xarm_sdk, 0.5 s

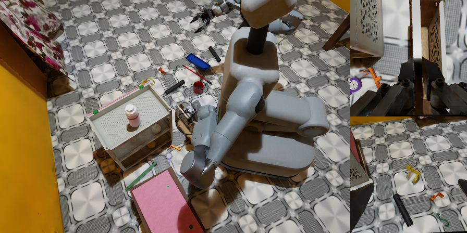R 302 -449 534, 77 31 -57, 39 -92 2, 101. L 234 75 244, 33 -33 -88, -71 -70 0, 9. Camera 208 707 1366, 9 -49 -87, -98 -18 0
right.set_servo_cartesian([301.5, -449.1, 534.4, 177.6, -55.5, 24.6])
right.set_gripper_position(850)
left.set_servo_cartesian([233.6, 75.1, 243.8, -179.7, -27.9, -45.6])
left.set_gripper_position(75)

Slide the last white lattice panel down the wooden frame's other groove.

left.set_servo_cartesian([232.6, 74.4, 233.9, -179.7, -27.9, -45.6])
left.set_gripper_position(0)
